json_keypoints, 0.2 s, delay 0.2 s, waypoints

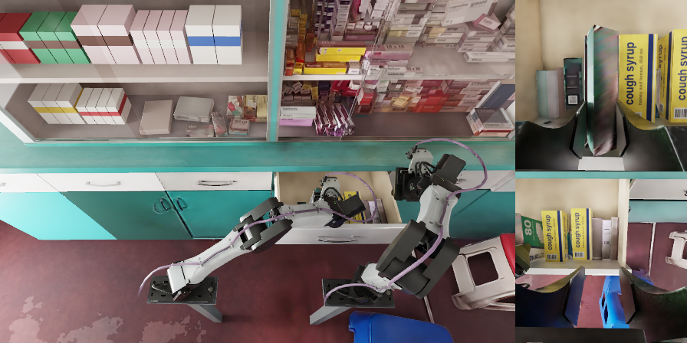R 293 -425 332, 63 2 -77, 3 -100 -1, 47. L 303 -194 158, 70 3 -72, 1 -100 -4, 34. Camera -165 26 1185, 53 2 -85, 2 -100 -1
{"right": {"points": [216.7, -427.3, 424.5, 291.9, -391.5, 331.9, 293.6, -458.1, 331.5]}, "left": {"points": [220.0, -197.8, 244.6, 303.8, -220.8, 157.5, 303.1, -166.5, 159.4]}}

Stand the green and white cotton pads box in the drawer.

{"right": {"points": [216.6, -426.8, 424.2, 291.3, -391.3, 331.3, 292.9, -456.9, 330.7]}, "left": {"points": [215.3, -198.0, 229.9, 300.0, -217.0, 143.9, 298.9, -170.5, 145.1]}}
